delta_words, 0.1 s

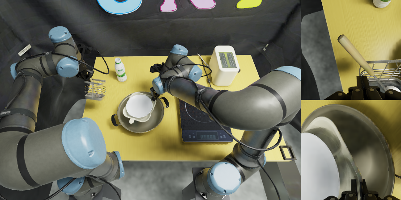R 2 872 548, -40 87 -30, 69 50 52, 8. L -355 756 597, 2 100 9, 98 0 -18, 3. Camera 999, -2 85 53, 100 2 0

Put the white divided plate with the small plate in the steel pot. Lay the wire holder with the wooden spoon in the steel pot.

R left 2 near 3 tipaway 0 close 8 L right 0 close 3
